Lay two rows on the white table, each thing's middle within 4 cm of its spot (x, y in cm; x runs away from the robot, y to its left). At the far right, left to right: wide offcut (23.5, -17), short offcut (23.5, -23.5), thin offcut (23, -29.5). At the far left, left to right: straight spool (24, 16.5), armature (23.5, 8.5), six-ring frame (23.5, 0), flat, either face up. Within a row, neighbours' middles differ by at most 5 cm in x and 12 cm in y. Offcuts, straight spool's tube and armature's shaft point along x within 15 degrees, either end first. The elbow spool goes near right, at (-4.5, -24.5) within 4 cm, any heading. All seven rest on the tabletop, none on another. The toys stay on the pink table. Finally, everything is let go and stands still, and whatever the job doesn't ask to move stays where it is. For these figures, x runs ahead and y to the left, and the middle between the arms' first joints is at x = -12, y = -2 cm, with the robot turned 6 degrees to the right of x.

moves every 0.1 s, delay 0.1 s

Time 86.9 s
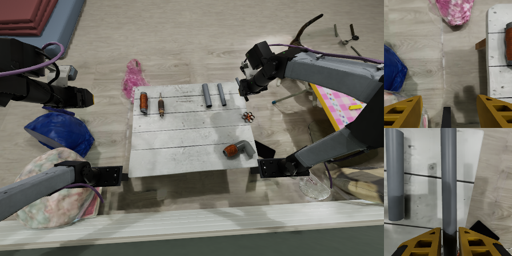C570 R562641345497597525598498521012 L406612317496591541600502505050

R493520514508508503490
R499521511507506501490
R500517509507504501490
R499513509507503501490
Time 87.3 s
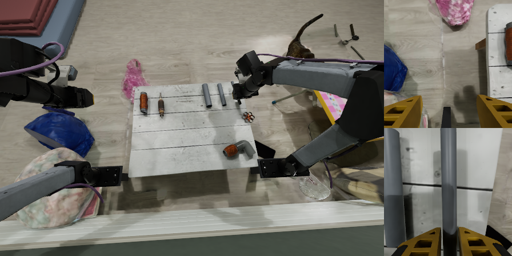C570 R561648346497596526599499517012 L406612317496591541600502505050

R499509509507502501490
R498507510507502501490
R499506508506502501490
R500504507506502501490
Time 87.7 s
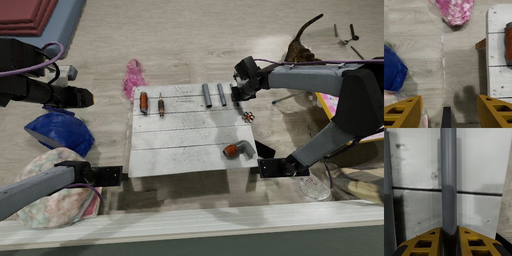C570 R561654347496596528599499516012 L406612317496591541600502505050

R500499506505502500490
R501496504504502500490
R502495503503502499490
R502495503503502499490
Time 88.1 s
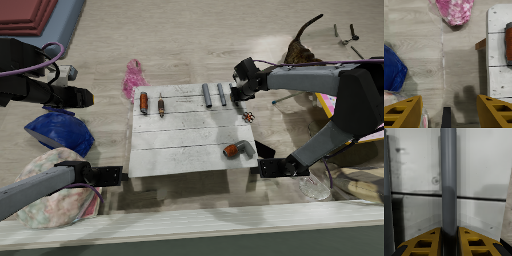C570 R560654348496595529599500516012 L406612317496591541600502505050

R502495503503502499490
R502495503503502499490
R502495503503502499490
R501496503503502500490
R500496502
R500496502
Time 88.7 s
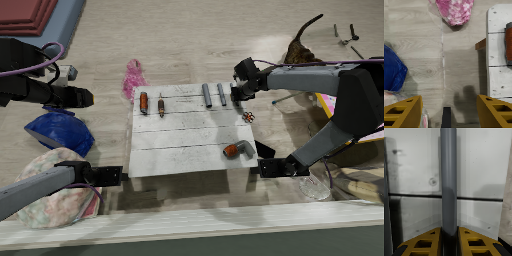C570 R561654348497595530599498514012 L406612317496591541600502505050

R500496502
R499496502
R499496502
R499496502
R499496502
R499496502
R499496501
R499496501
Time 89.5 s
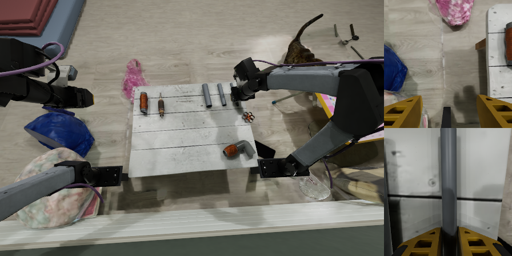C570 R561654348497595531599498514012 L406612317496591541600502505050

R499496501
R499495502
R499495502
R500495501
R500495501
R500496501
R500495501
R500495502
R500495501
R499491501501500500526
R499488502501500500526
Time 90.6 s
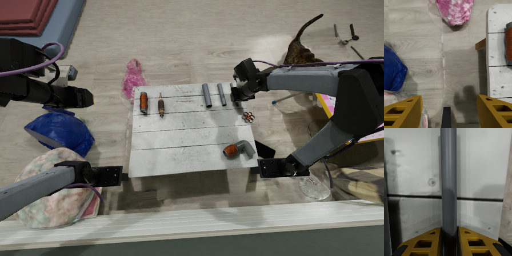C570 R561655348497595531599498514016 L406612317496591541600502505050

R499486502501500501521
R500485502
R500475502
R500466501
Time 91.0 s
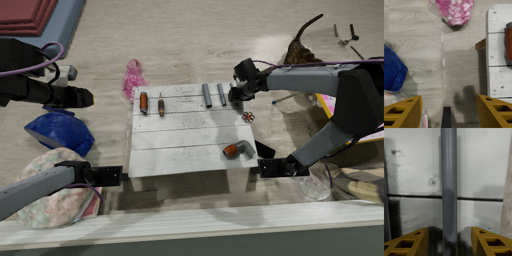C570 R561654348497595531599498514037 L406612317496591541600502505050

R501450499
R502438497
R512438477502493500500
R523443457501487500500
